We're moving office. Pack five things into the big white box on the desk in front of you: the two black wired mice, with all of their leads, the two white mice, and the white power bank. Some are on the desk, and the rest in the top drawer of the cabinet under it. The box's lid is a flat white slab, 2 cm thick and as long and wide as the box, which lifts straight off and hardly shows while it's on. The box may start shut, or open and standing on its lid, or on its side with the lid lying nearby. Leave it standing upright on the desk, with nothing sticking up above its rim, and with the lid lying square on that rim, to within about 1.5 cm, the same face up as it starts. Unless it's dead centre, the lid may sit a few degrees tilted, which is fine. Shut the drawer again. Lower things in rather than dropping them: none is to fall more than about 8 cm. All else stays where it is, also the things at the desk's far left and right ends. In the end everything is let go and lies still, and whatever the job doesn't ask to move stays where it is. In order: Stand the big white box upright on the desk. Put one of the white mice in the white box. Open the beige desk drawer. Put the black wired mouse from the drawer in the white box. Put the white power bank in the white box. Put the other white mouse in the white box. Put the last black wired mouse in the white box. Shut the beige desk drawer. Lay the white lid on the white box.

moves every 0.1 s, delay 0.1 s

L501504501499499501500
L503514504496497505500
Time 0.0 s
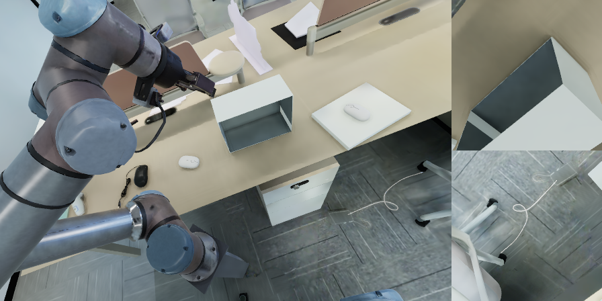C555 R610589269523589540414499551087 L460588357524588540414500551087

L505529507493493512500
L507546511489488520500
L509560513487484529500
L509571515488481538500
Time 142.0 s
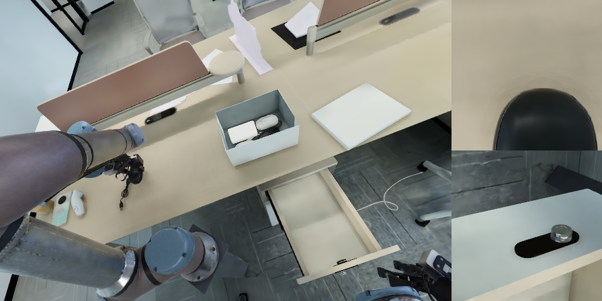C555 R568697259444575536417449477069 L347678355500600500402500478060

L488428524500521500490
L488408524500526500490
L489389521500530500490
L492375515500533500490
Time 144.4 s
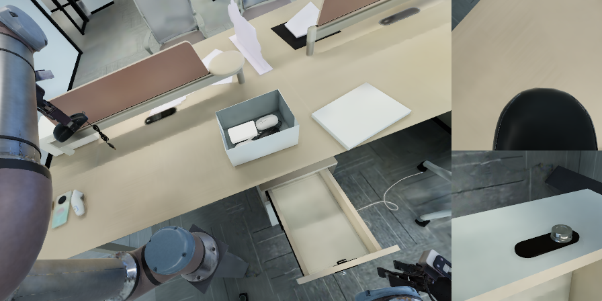C555 R568697259444575536417450476069 L347594355500600500415500552060

L514500511500503500490
L530500523500506500490
L550499536500510500490
L573498547500515500490
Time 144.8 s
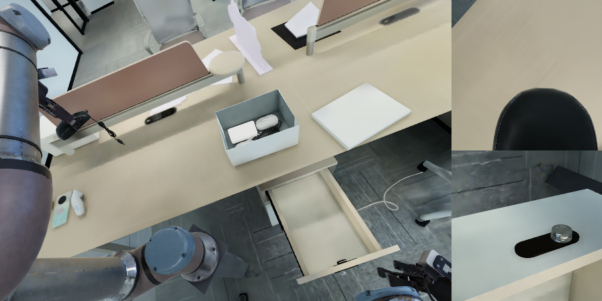C555 R568697259444575536417450476069 L351594358500600500417500555060

L595498554500519500490
L616498556500522500490
L595499542500518500490
L608498539500520500490
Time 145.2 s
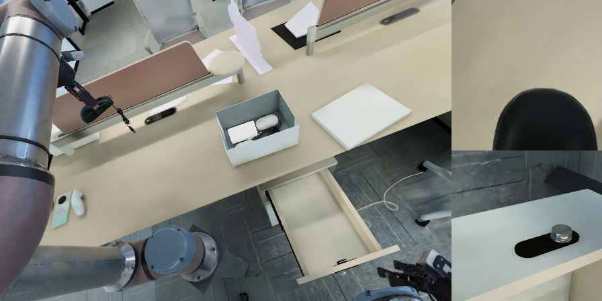C555 R568697259444575536417450476069 L374594371500600500427500568060

L620498533500521500490
L598498524500517500490
L613498518499520500490
L624498510499522500490
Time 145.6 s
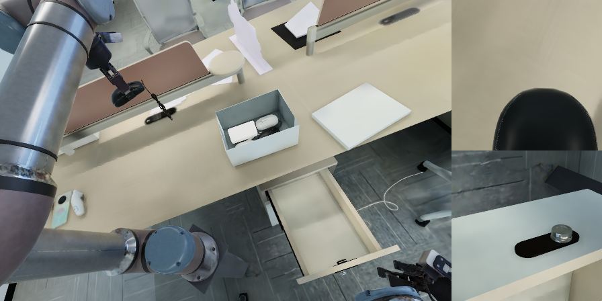C555 R568697259444575536417450476069 L400593379500600501439500579060

L600499505499517500490
L610498498500519500490
L614498490500520500490
L620498482500522500490
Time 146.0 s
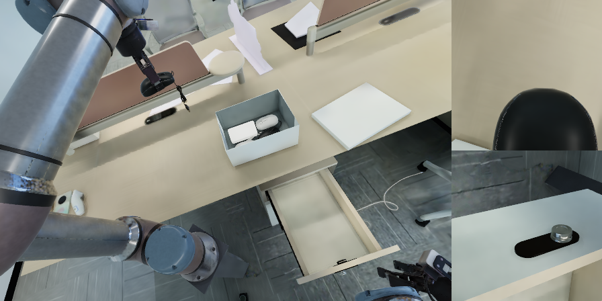C555 R568697259444575536417450476069 L427592380500600500453500588060

L619498475500522500490
L607499471500520500490
L588499471500516500490
L564500476500512500490
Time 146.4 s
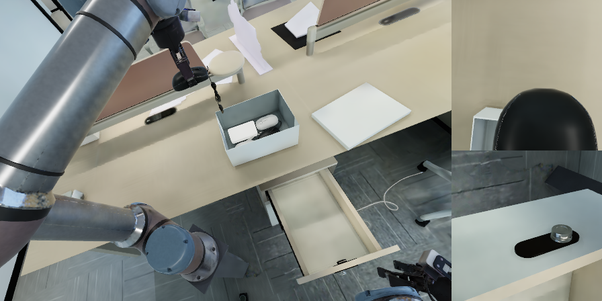C555 R568697259444575536417450476069 L455592375500600500470500595060

L541500483500507500490
L523500490500504500490
L512501494
L505501497
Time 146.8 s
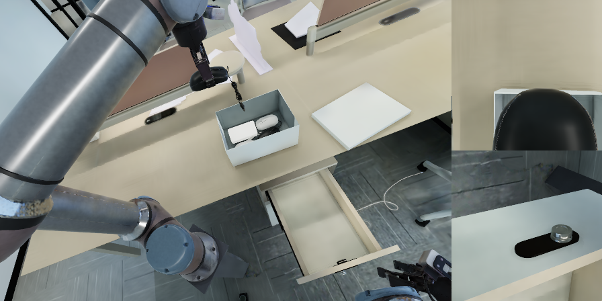C555 R568697259444575536417450476069 L464591371500600500476500597060

L502501498
hold
hold
hold
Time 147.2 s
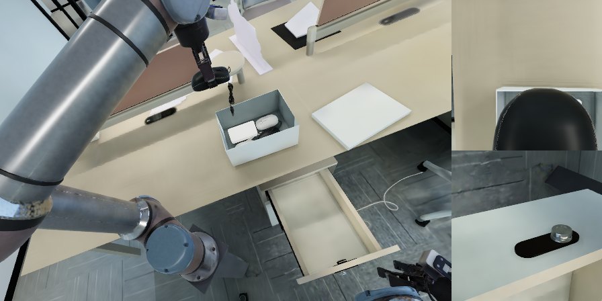C555 R568697259444575536417450476069 L465591370500600500476500597060

hold
hold
hold
hold
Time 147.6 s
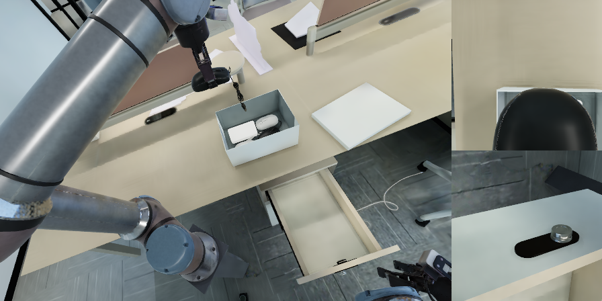C555 R568697259444575536417450476069 L465592370500600500476500597060

hold
hold
hold
hold
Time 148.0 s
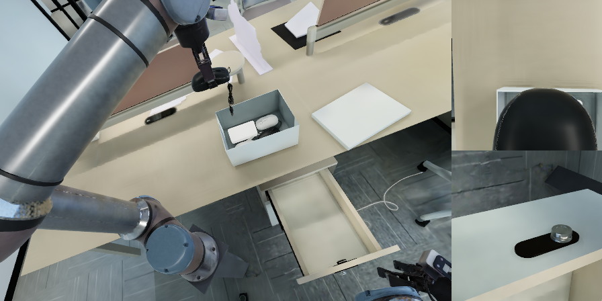C555 R568697259444575536417450476069 L465592370500600500476500597060

hold
hold
hold
hold
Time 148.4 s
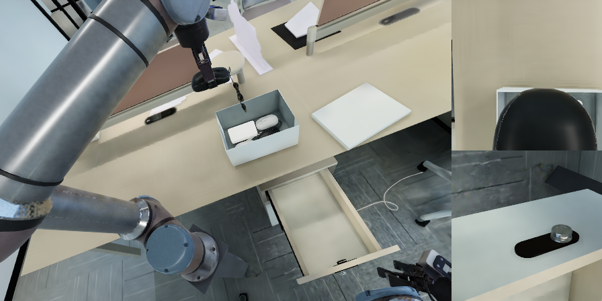C555 R568697259444575536417450476069 L465592370500600500476500597060

hold
hold
hold
hold
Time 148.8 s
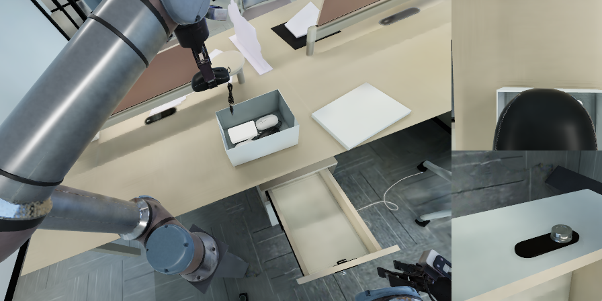C555 R568697259444575536417450476069 L465592370500600500476500597060

hold
hold
R500506500500500500464 L500506501
R500512500500500500464 L500512501
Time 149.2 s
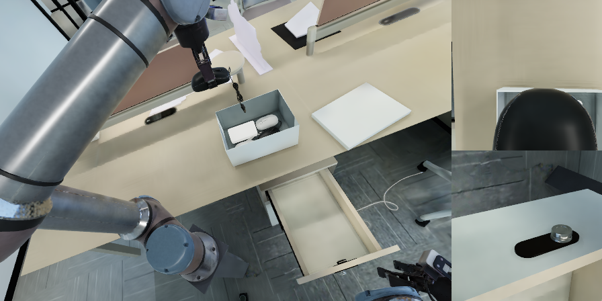C555 R568697259444575536417450476069 L465592370500600500476500597060

R500518500500500499464 L500518500
R500522500 L499523500
R500523500500500500481 L499524499
R500524500 L499525499
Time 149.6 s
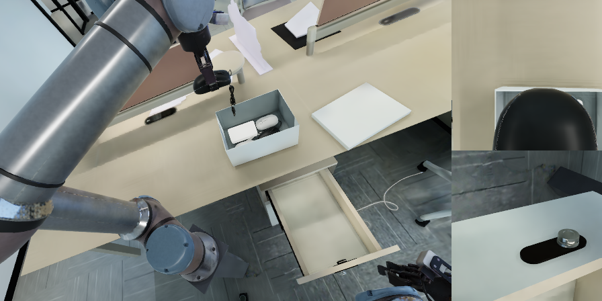C555 R568702259445575536417450476033 L465596371500600500476500597060

R499524500 L499525499
R499524500 L500525499
R499524500500500500473 L500525499
R500524500500500500473 L499525499
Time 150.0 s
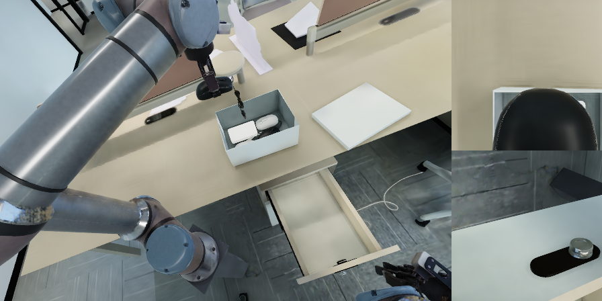C555 R568707259444575536417450476033 L465602371500600500476500597060

R500524500500500500473 L499525499
R500525500 L499526499
R500525500500500500489 L499526500
R499524500 L499525500
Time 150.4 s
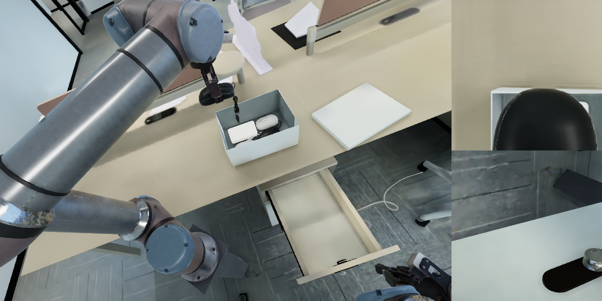C555 R568713259444575536417450476006 L465607371500600500476500597060

R498522504500500500493 L498525500
R497520508500500500493 L497525501
R496514514500500500494 L495524502
R495510518 L493524503
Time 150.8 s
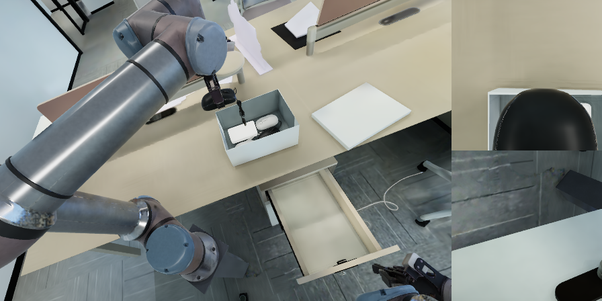C555 R567718260444575536417450477000 L465613371501600501476500597060

R494506521 L492524504
R494503522 L491524504
R494502523 L490523505501500501490
R494501524 L489523506
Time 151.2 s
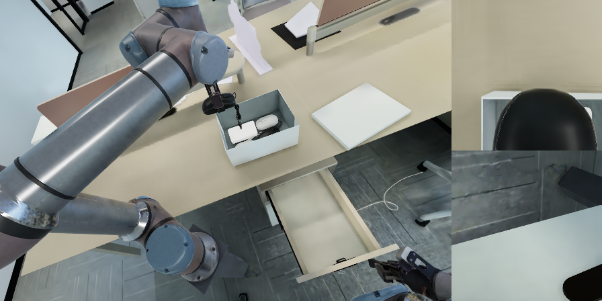C555 R566720265444575536417450477000 L463618372501600501476499597060

R493500524 L488523506
R493500525 L487523507
R493500525 L487522507
R493500525 L487522507
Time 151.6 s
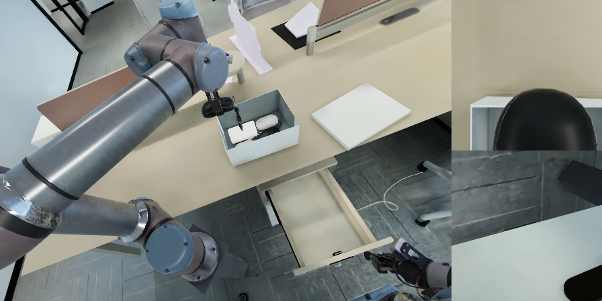C555 R564720271444575536417450477000 L460623374500600502476498597060

R493500525 L487522507501500501490
R493500524 L488522506
R493500524 L490522506
R493500524 L493523507
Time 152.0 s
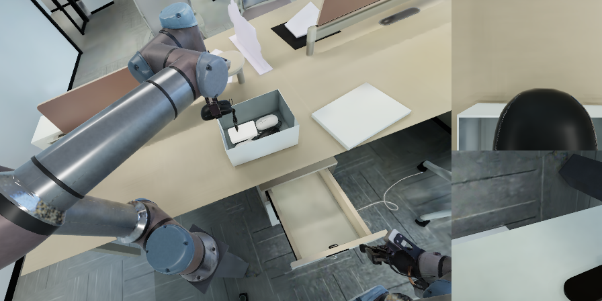C555 R563720276444575536417450477000 L457628375500600502476498597060

R493500524 L495524507501500501490
R494500524 L497524507
R493500524 L502523506
R493500524 L506521506501500500490
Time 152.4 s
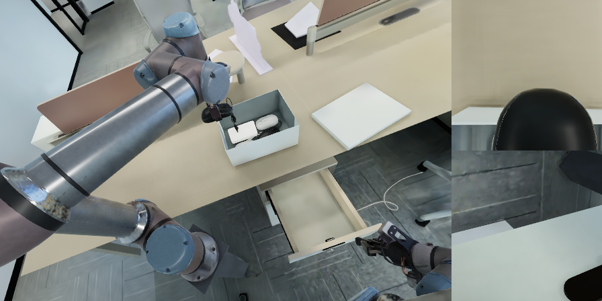C555 R561720282444575536417449477000 L457634377499600503476497597060

R493500524 L510520505
R493500525 L514520505502500500490
R493500525 L516519504
R493500525 L516519504
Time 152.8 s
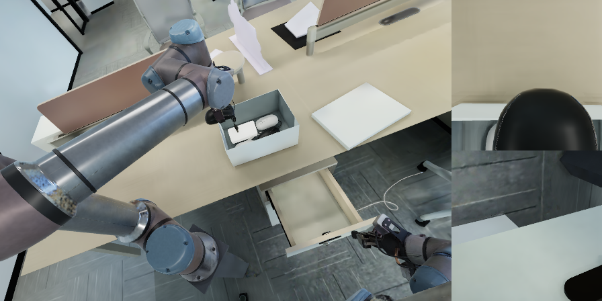C555 R559720288444575536417449477000 L459638379500600505477495597060

R493500525 L517519504
R493500524 L516518504501499501490
R493500524 L516518504
R493500524 L517518504
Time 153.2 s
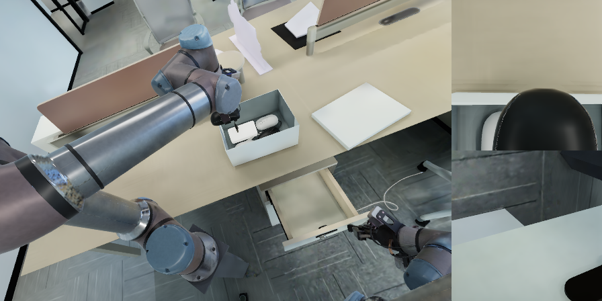C555 R558720293444575536417449477000 L463642380499600506476494597060

R493500524 L517518503
R493500524 L517518503501499501490
R493500524 L518518503
R493500525 L518518504
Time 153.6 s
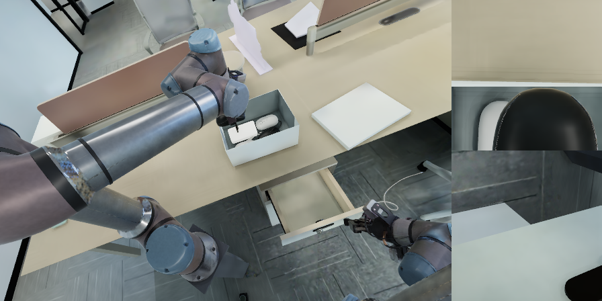C555 R556720299444575536417449477000 L467646381499600506476493597060

R493500525 L518518504
R493500524 L517517504501500501490
R493500524 L517517503
R493500524 L517518503
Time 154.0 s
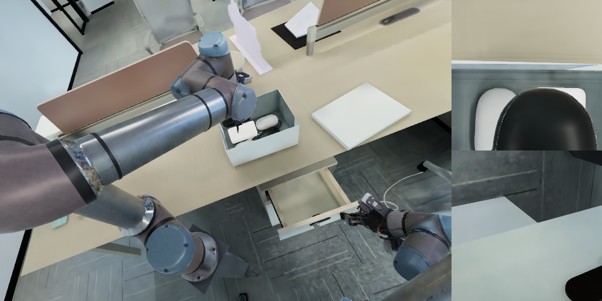C555 R555720304444575536417449477000 L472650382498600507476493597060

R493500524 L517518503
R493500525 L518518503501499501490
R493500525 L518518504
R493499524 L517517504
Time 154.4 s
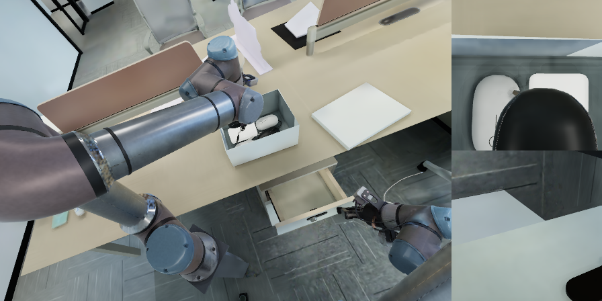C555 R553720310444575536417449477000 L476654383498600508476492597060

R493499524 L517517504501499500490
R493499524 L517517504
R493500525 L518517504502500500490
R492500525 L518518504
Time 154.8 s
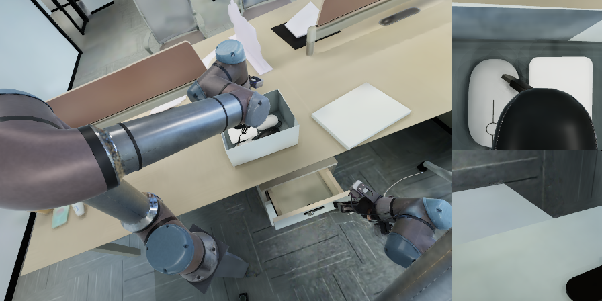C555 R552720315444575536417449477000 L480657384498600509476491597060

R492500525 L518518503
R492500525 L518518503
R492500525 L518518503
R493500524 L517517503501499501490
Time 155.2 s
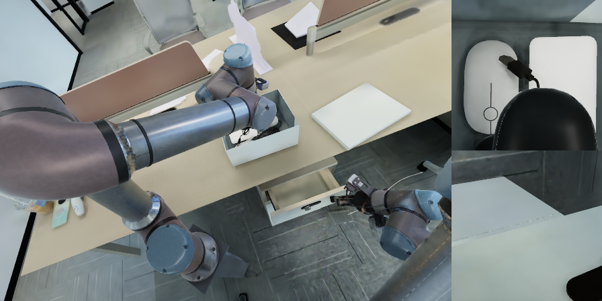C555 R550720321444575536417450477000 L485662385498599510477490597060

R493500524 L517517504
R493500523 L516516504
R493500522 L515516504
R493500521 L514516504
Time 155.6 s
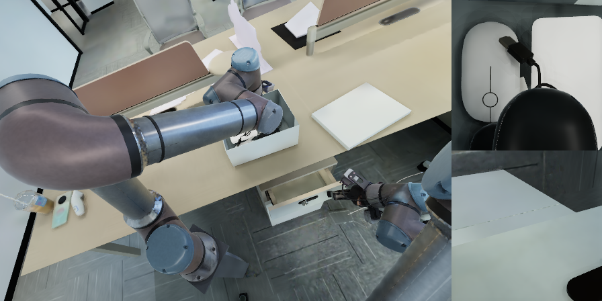C555 R549720327444575536417449477000 L489665386497599511476489597060

R494500519 L513514503
R494500517 L510514502
R495499516 L507513501
R495499515 L504512501
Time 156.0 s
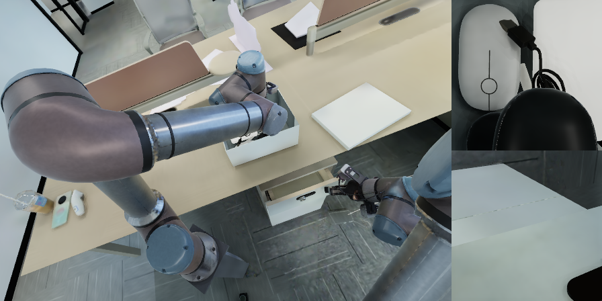C555 R547720331444575536417450477000 L492669387497599511476489596060

R496499514 L503511500
R496500512 L501511500
R496500511 L500511499
R496500510 L500510499501500501490
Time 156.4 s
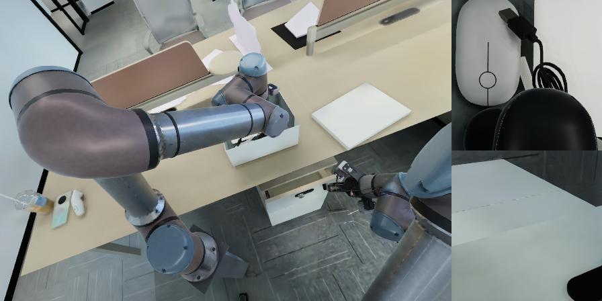C555 R547720334444575536417450477000 L492671387498599511476489596060

R497500509 L500509499
R497500508 L500509499
R497500507 L500508499
R498500506 L500507499
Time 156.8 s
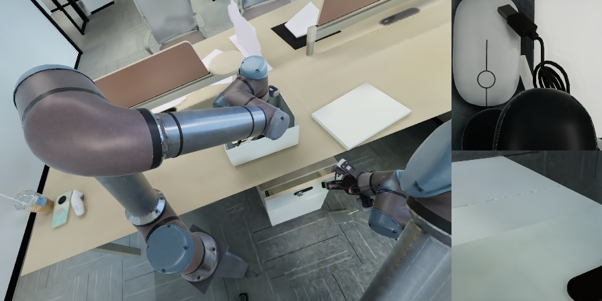C555 R546720336444575536417450477000 L493673388497599512477488596060

R498500506 L500505499500499500514
R498500505 L500504499500499500512
R498500505 L499503499500499500512
R498500505 L499502499500499500512
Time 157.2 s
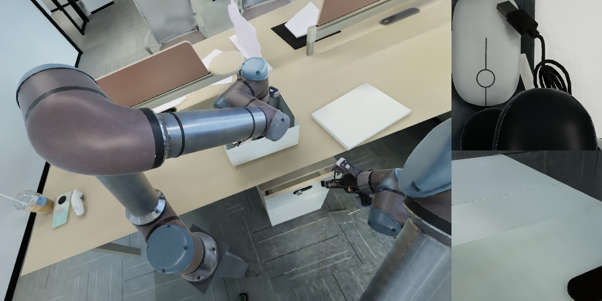C555 R546720337444575536417450477000 L493674388497599512476487596061

R498500505 L499502498500500500512
R498500505
R497500505
R497500505
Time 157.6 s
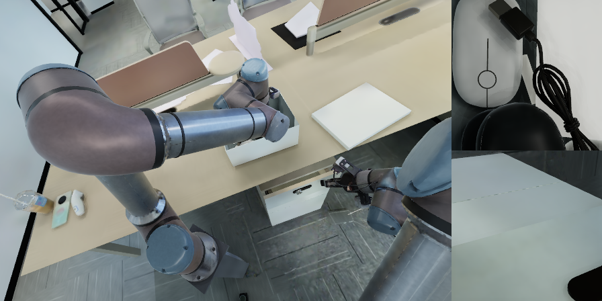C555 R545720338444575536417450477000 L492674387497599512476488596072

R497500505
R498500505
R498500505
R498500504
